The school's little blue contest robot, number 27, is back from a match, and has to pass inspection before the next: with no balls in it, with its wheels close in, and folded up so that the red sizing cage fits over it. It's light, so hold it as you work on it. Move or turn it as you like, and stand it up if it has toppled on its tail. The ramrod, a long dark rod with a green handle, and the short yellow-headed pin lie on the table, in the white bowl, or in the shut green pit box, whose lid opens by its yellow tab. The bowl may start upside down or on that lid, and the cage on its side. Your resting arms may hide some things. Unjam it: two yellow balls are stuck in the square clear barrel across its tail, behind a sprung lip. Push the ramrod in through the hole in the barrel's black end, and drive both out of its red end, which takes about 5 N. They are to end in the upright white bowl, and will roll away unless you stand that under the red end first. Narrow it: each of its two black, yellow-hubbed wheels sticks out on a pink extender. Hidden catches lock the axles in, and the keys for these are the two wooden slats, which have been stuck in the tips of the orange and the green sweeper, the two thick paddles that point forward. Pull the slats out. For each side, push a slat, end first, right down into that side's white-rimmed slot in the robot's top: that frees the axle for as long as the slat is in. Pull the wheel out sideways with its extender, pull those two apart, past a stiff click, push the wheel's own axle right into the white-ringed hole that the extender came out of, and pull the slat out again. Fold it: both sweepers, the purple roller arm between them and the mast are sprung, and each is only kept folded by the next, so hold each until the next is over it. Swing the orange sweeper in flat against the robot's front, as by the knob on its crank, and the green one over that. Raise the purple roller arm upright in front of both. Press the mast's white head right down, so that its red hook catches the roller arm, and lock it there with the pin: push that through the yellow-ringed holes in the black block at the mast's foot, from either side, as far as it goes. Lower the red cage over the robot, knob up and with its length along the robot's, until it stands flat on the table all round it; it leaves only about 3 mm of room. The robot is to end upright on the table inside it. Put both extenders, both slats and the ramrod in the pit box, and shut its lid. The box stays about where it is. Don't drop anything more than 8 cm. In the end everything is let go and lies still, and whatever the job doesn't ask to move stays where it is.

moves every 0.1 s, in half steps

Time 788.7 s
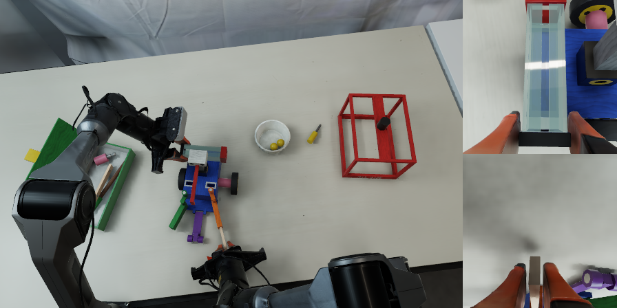C567 R486715280485581557403500475006 L461703336556582494491499400031

R500500500500500500495
R500500500500500500495
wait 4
R499498494498502500495
R500498488496504497495
R500496486494504497495
R500496482
R503498478
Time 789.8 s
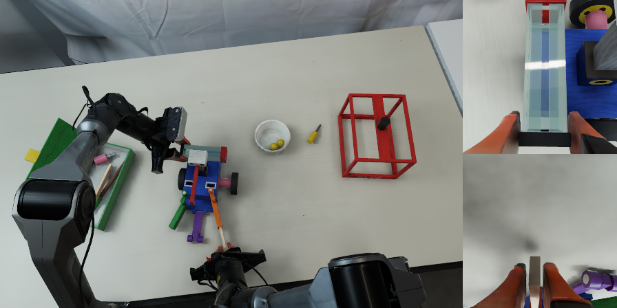C567 R485715279487582556403500476006 L461703336556582494490499400031

R505498476
R505498475
R505498475
R505498475
